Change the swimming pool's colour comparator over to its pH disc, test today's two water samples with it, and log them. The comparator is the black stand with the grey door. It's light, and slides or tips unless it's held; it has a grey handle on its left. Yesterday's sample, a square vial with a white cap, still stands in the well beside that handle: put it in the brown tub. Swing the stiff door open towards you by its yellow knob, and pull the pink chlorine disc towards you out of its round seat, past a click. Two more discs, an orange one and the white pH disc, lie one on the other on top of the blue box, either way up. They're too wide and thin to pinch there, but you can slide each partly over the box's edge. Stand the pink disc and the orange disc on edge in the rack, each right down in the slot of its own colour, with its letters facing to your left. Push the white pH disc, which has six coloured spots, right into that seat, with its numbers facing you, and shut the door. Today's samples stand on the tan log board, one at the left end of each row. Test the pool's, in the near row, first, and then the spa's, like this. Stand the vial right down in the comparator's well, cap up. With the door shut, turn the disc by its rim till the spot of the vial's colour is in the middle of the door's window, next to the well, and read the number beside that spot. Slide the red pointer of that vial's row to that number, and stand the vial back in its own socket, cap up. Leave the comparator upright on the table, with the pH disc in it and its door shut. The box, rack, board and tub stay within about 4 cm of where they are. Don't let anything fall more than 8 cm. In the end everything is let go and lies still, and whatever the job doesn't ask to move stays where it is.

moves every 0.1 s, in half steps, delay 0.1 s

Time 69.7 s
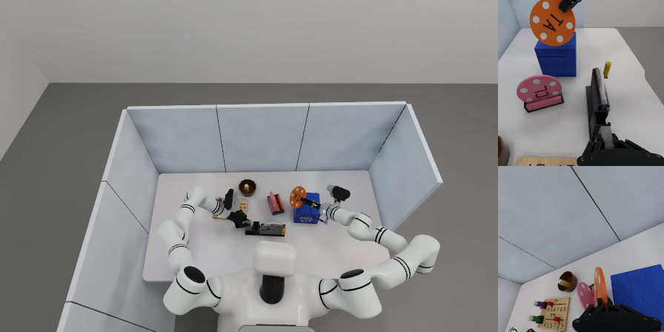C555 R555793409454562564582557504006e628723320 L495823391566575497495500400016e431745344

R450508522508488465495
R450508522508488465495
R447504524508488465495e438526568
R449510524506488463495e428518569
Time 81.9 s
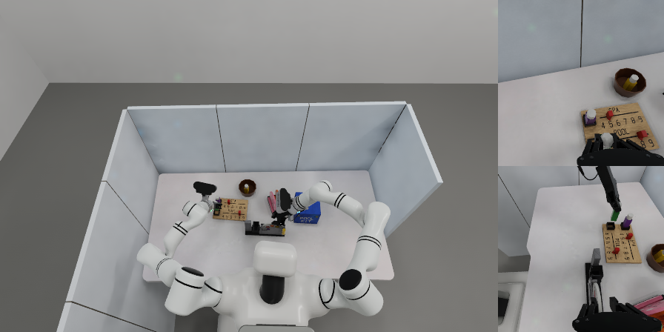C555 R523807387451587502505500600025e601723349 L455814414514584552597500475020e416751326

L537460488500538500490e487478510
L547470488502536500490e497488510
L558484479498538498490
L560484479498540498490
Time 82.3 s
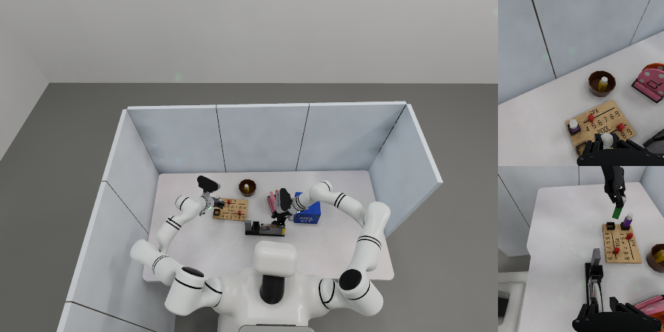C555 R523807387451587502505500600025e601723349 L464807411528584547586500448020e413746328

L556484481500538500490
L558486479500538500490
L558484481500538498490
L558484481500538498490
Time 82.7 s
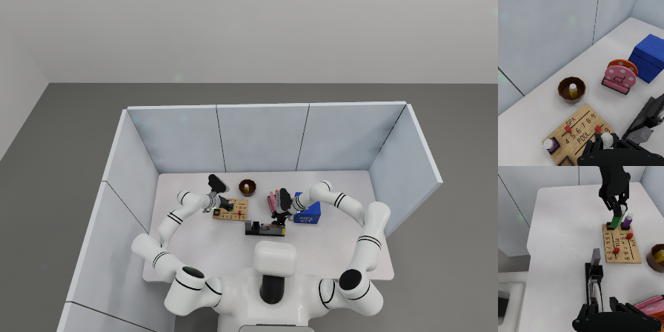C555 R523807387451587502505500600025e601723349 L476804407540584536567500426020e414743333

L558486479500538500490
L560486479498538500490
L561488475498540498490
L561490473500540498490e538498530
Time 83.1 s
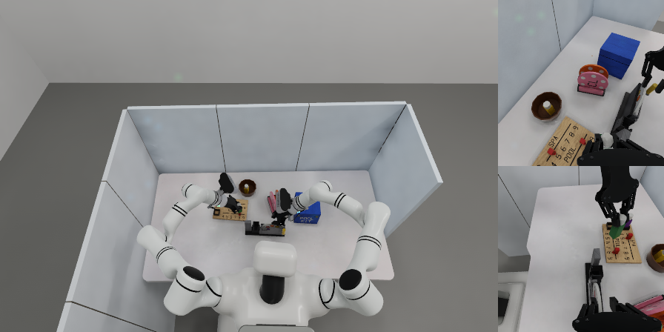C555 R523807387451587502505500600025e601723349 L487802403548584524543501410019e418740339

L557496467498538498490
L556500463498538498490
L550502462498536498490
L542504465500532498490
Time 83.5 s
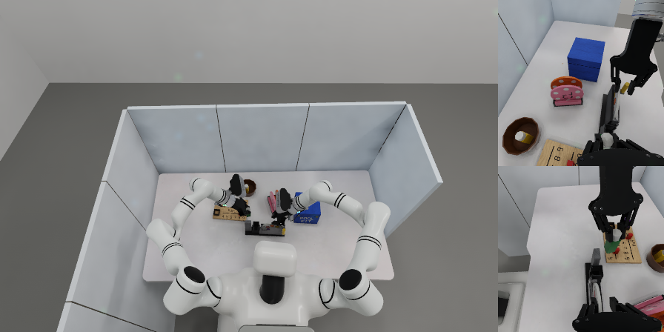C555 R523807387451587502505500600025e601723349 L497802396553584509517500401019e425739344

L533502474500526498490
L522510481498516500490
L515516488498508500490
L511516491500506500490
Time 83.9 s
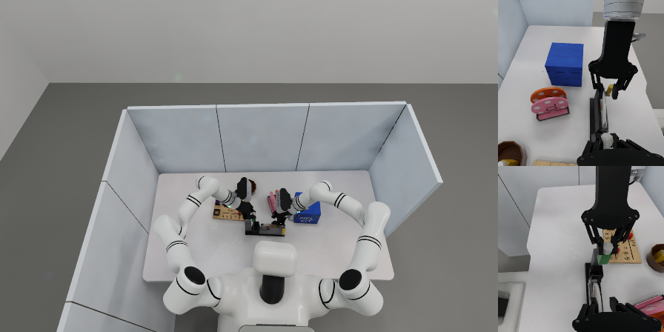C555 R523807387451587502505500600025e601723349 L502803392554584500501500400020e430739347

L507514495500506500490
L505512495
L507512495500504500490
L507510495
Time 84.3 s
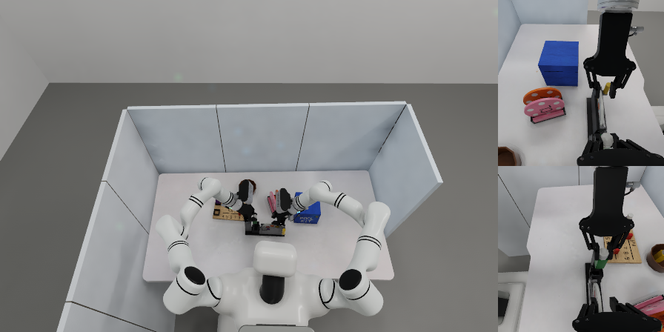C555 R523807387451587502505500600025e601723349 L504806391554584498497500400020e432740347

L505512495500504500490
L504506498
hold
hold
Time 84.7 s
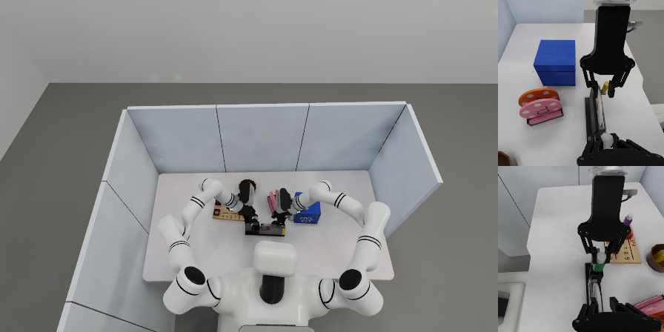C555 R523807387451587502505500600025e601723349 L504808390554584497495500400020e433741347

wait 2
L502504502
L504510502
L504512502
L502512500
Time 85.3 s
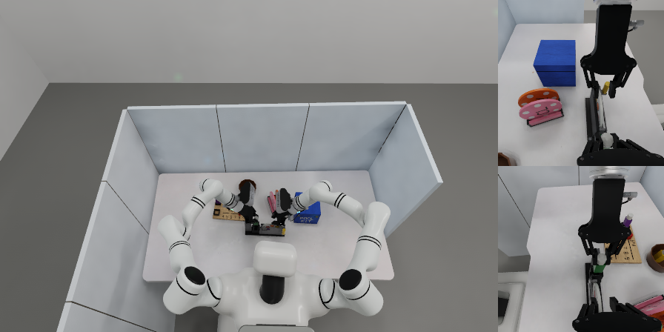C555 R523807387451587502505500600025e601723349 L505809390554584497495500400020e433741347

L500514500
L498516500
L498516500
L498516500
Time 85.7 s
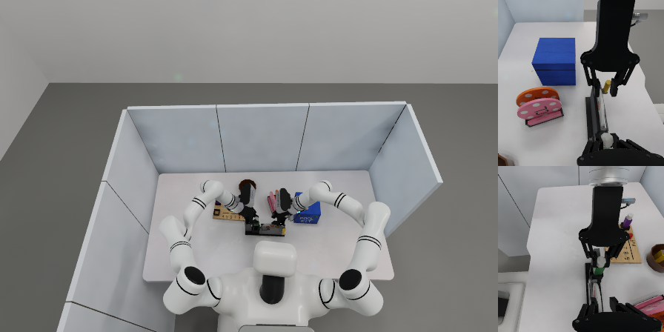C555 R523807387451587502505500600025e601723349 L505812390554584497495500400020e434742347

L500510498
L500512498
L500514500
L498516500
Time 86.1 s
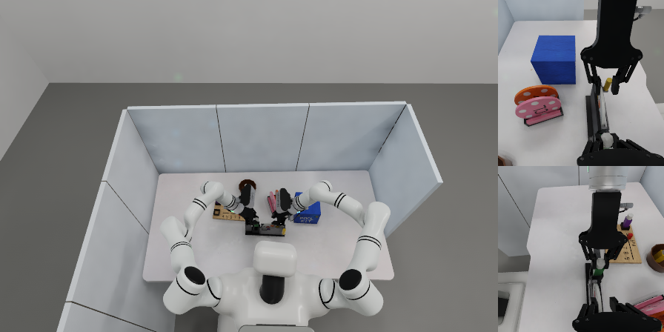C555 R523807387451587502505500600025e601723349 L505814390554584497495500400020e434743346

L498516500
L498516498
L498510498
L498510500
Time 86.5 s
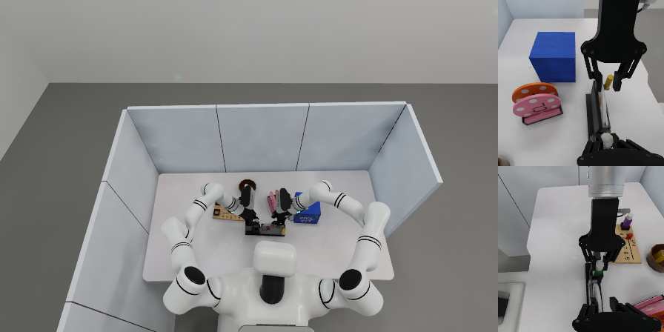C555 R523807387451587502505500600025e601723349 L505817390554584497495500400020e435744346

L500514500
L500516500
L500516498
L498516498
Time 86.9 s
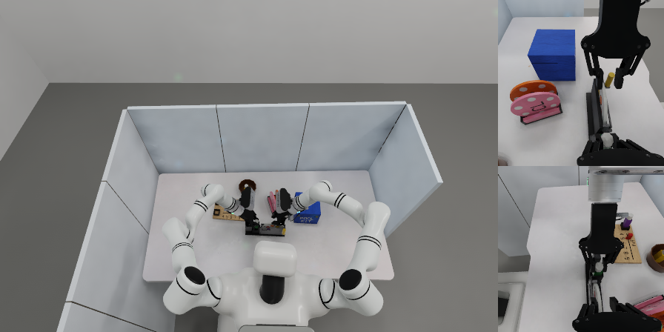C555 R523807387451587502505500600025e601723349 L505819390554584497495500400020e436745346

L498510498
L498504500
hold
hold
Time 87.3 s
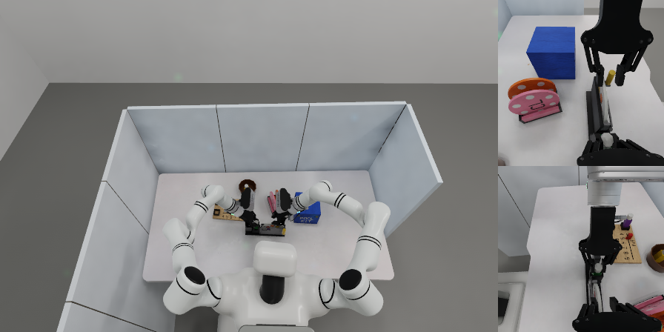C555 R523807387451587502505500600025e599722349 L505820390554584497495500400020e436745345

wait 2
R494506501500500484495 L500502500500500500515
R490512499498500468495 L500502500500500498515
R482510500499494462500 L482504502499500492513
R482512500499496460500 L464508502498498484500
R482516498499496462500 L450512502496496482500
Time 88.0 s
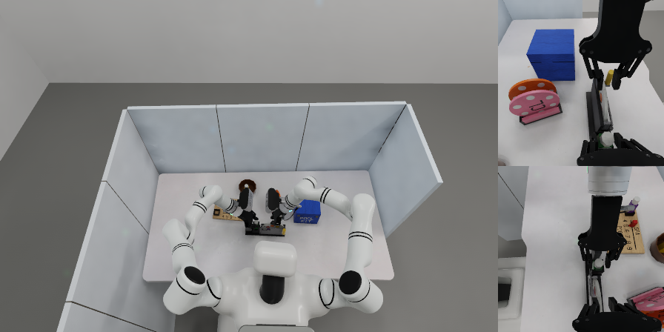C555 R522809388470596501507501600021e587718355 L504821390558582497494501400033e436746345

R481516496500496466500 L454510501496496484500
R487514495499498476500 L470506502499498488500
R491518495498496486500 L486502500499498494500
R498522498499498492500 L496498500
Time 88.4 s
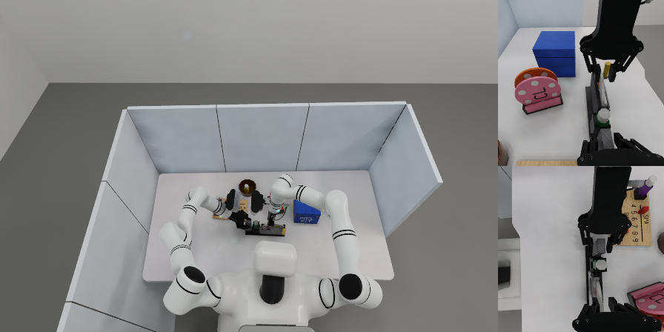C555 R519812388490600500505500600021e569716357 L496823391565576497495500400033e433747343

R500522496
R500516498500500496500
R502514500
R502512500502498496500
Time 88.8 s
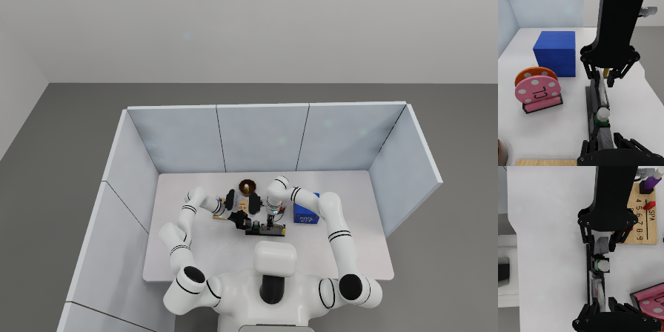C555 R518816387493600500505500600021e564718356 L496823390565576497495500400033e433747343

R502512500
R500512500500500496500
R500512500
R500508498
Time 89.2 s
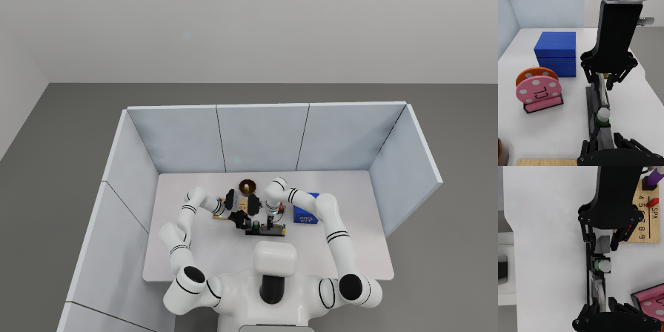C555 R518818387495600500505500600021e562719356 L496823391566575497495500400033e433747343

hold
hold
hold
R502500500500500498479 L500500500500500500467
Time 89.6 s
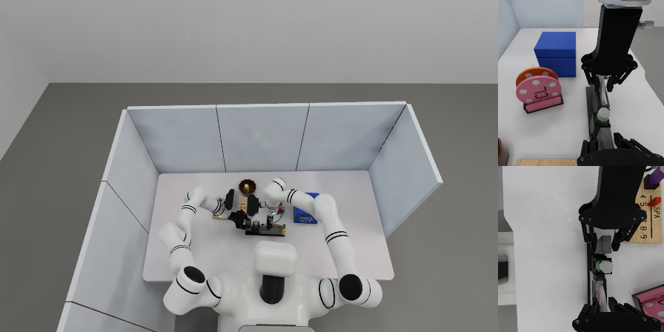C555 R518819387496600500505500600021e561720356 L496823391566575497495500400033e433747343

R502500500500500500479 L500500500500500500467
R500500500500500500490 L500500500500500500479
R502500500500500500495 L500500500500500500485
R502500500500500500495 L500500500500500500485
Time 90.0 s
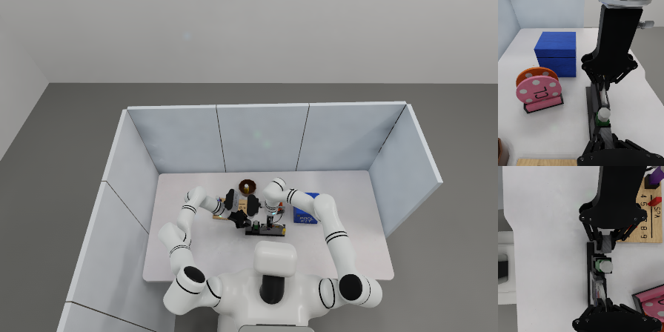C555 R518819387496600500505500600006e561720356 L496823391566575497495500400016e433747343

R502500500500500500495 L500500500500500500485
R504496500502500516495
R506490501502500532495
R512490503501504538495
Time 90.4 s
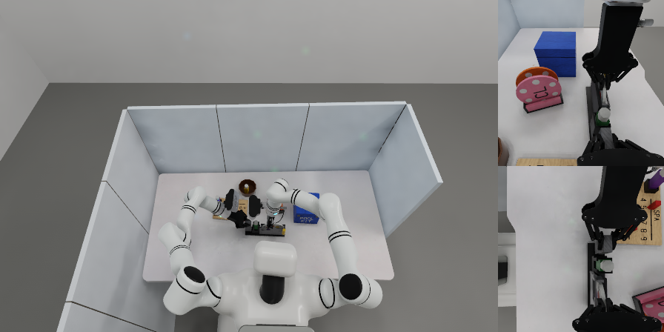C555 R518818387489599501503500600006e568720356 L496823391565576497495500400016e433747343

R515492504501504538495
R515494504503504538495
R515494504501504540495
R514496502501504540495
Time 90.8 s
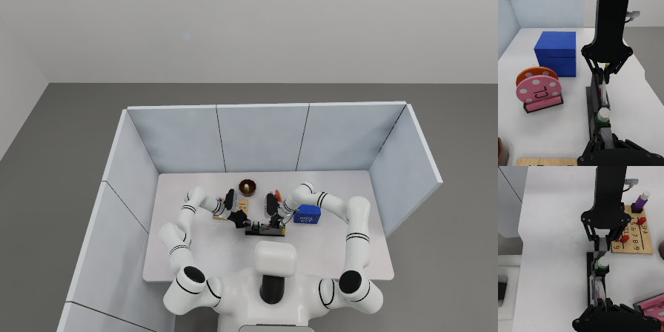C555 R521817387463593502503499600006e590724353 L496823391565576497495500400016e433747343

R514496502501506538495
R516498500501504538495
R516500500499504538495
R510502499497506523495
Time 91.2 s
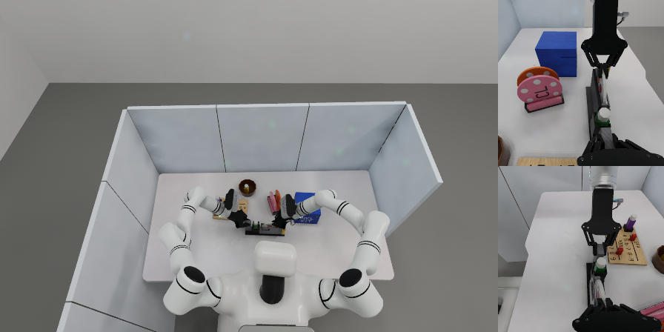C555 R523816387439579503502498600006e603734344 L496823391565576497496500400016e433747343

R506504497498504518495
R508502499501500524495
R508504499499504524495e497546472
R508504497497504525495
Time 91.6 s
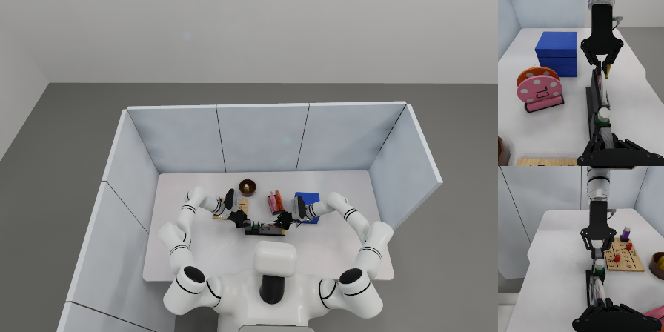C555 R525816387427568504504499600006e605741338 L496823391566575497496500400016e433747343

R508504497499502526495
R506504497499502524495
R504504498498502514495
hold
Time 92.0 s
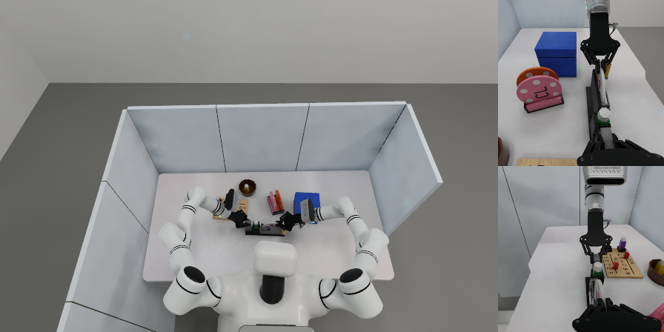C555 R526816387417555504505499600006e601747336 L496823391566575497496500400016e433747343

hold
hold
hold
R498498502500500500514
R498498502500500500513
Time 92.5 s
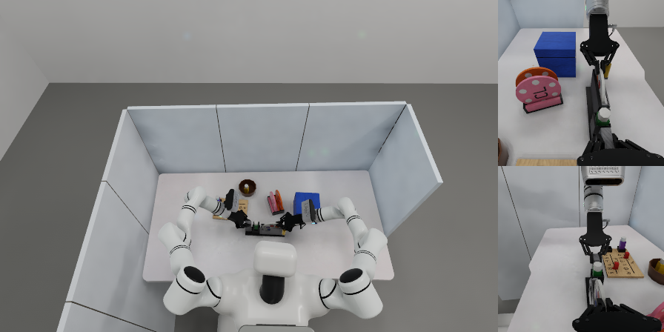C555 R527817387416554504505500600006e600748336 L496823390566575497495500400016e433747343

R498500500500500500510
hold
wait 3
R496502498500500484500
R492504497498498468500
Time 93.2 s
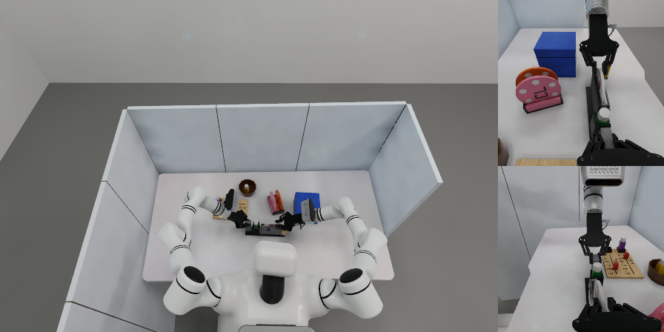C555 R526817387417556504505501600017e601747336 L496823390566575497495500400016e433747343

R494500503502498464500
R497500508503498461500
R493496509503496461500
R493494509503496461500
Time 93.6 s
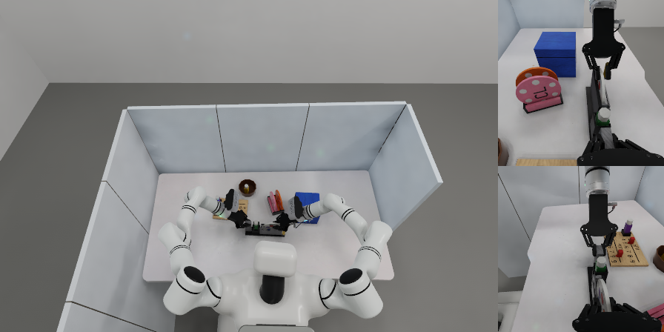C555 R524818386434575502506502600017e603739340 L496823390566575497495500400016e433747343

R491494509503496461500
R489496507503496461500
R485496508504496463500
R482498502502494464500e416468538
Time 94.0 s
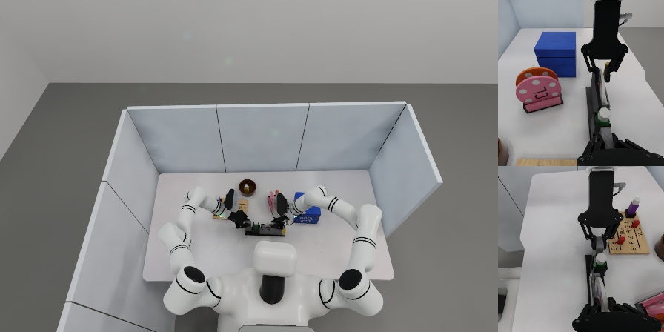C555 R522818387457590502507501600017e595728350 L496823391566575497495500400016e433747343

R488498501501496478500e446488521
R490500499500496480500
R496504500499500474500
R486500500499498478500
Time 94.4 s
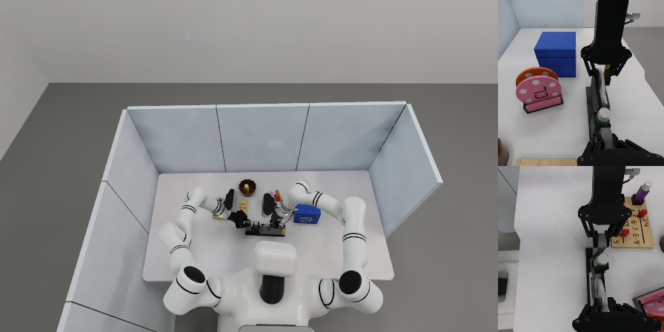C555 R521818387475597501506500600017e582724355 L496823391566575497495500400016e433747343

R488502497499496478500
R494506499499498472500
R488504497499498474500
R489500495500498486500
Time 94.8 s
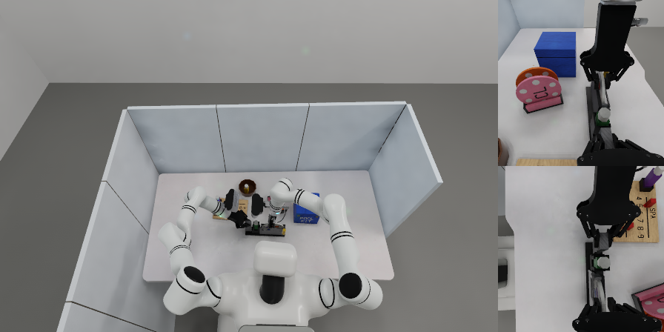C555 R519819388492600500506500600017e567722356 L496823391566575497495500400016e433747343

R496500497
hold
hold
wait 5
R500500500500500500483
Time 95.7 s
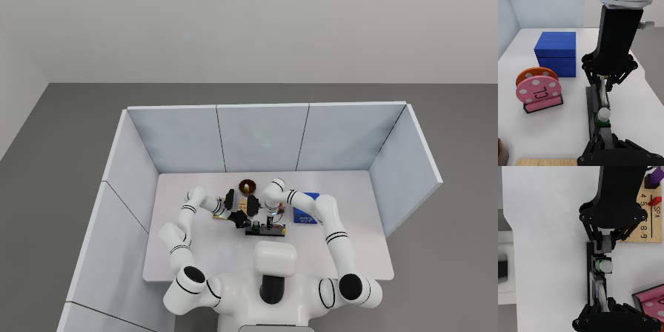C555 R518819387496600500505500600017e562721355 L496823391566575497495500400016e433747343

R500500500500500500483
R500500500500500500492
R500500500500500500495
R500500500500500500495
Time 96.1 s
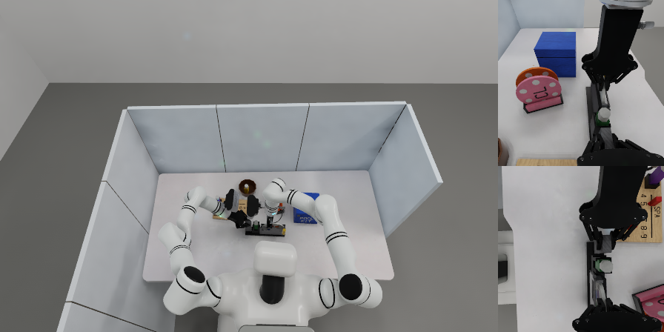C555 R518819387496600500505500600006e564721355 L496823391566575497495500400016e433747343

R500500500500500500495
R504496500500500516495
R508490501502500532495
R512490503501504540495
R515492504501504540495
R515494504501504540495
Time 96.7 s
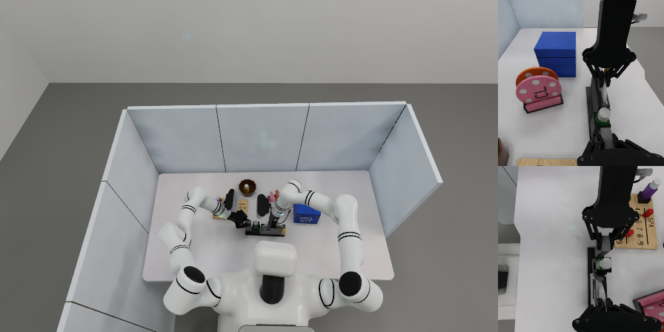C555 R520818387476597501503500600006e580723355 L496823391566575497495500400016e433747343

R514494502501506538495
R514496502501506538495
R514496500501504540495
R516498500501504540495
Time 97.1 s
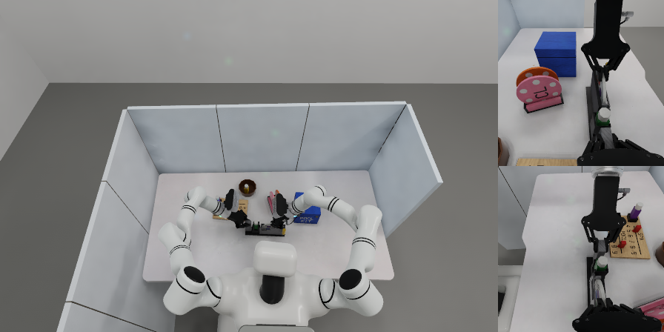C555 R522817387451587502502499600006e598731348 L496823391566575497496500400016e433747343

R514500500499506538495
R508502501497506523495
R506502497496506521495
R508500499501502526495
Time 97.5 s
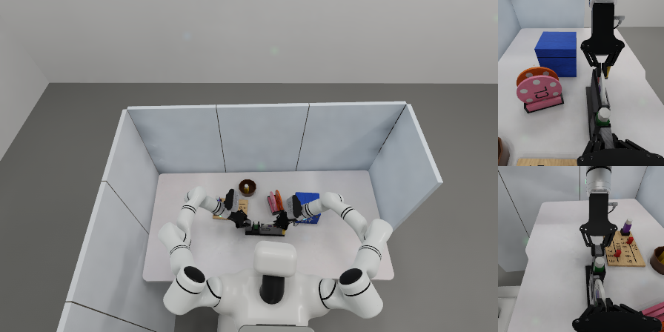C555 R524816387433574503504499600006e604740339 L496823391566575497496500400016e433747343

R510502499499504524495
R508502499497502525495
R508502499499502526495
R506504497499504524495
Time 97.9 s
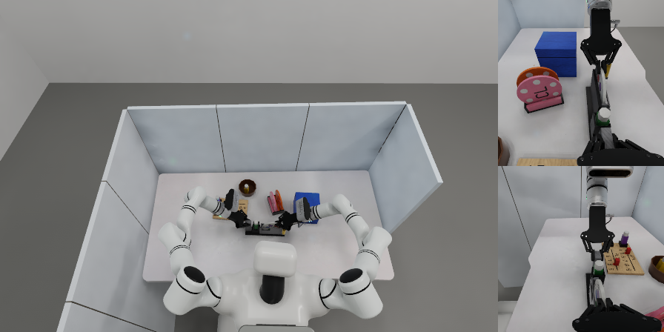C555 R526816387421561504503498600006e603746336 L496823391566575497496500400016e433747343

R504504498497502512495
hold
hold
hold
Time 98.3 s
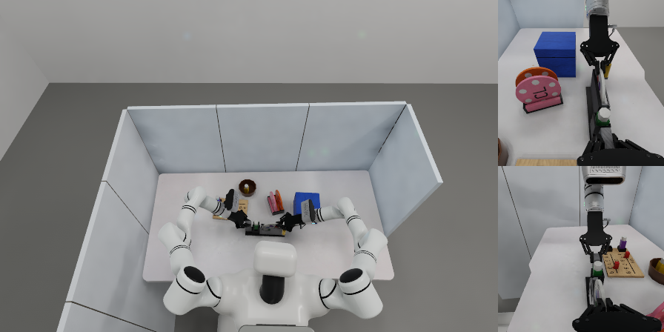C555 R527817387417555504505500600006e600748336 L496823390566575497495500400016e433747343

hold
R500498502500502502514
R500498502500500502513
R500500500500500500510
hold
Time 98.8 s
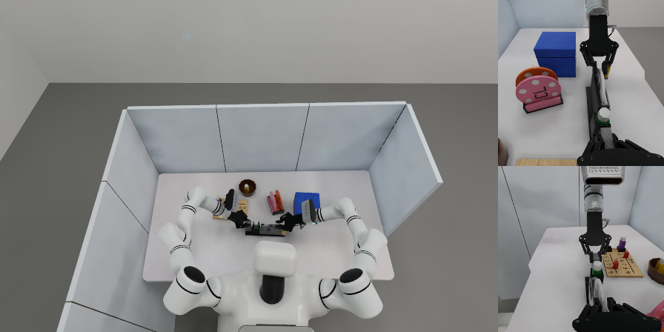C555 R527817387416555504505500600016e600748336 L496823390566575497495500400016e433747343

hold
hold
hold
R496502498498500484500
